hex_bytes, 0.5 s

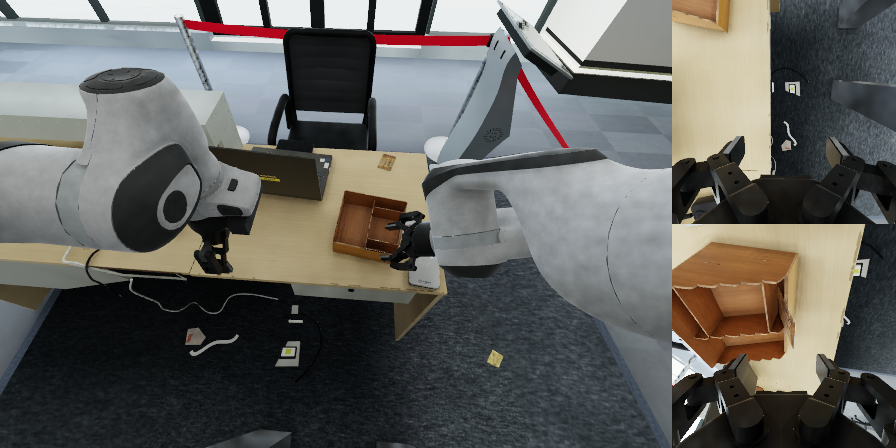R 130 590 339, -57 74 36, -24 27 -93, 71. L -199 461 253, 0 100 0, -8 0 -100, 85. Camera 744, 0 83 56, 100 0 0

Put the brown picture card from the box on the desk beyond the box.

8018028008008008002AC80080080080080080000A
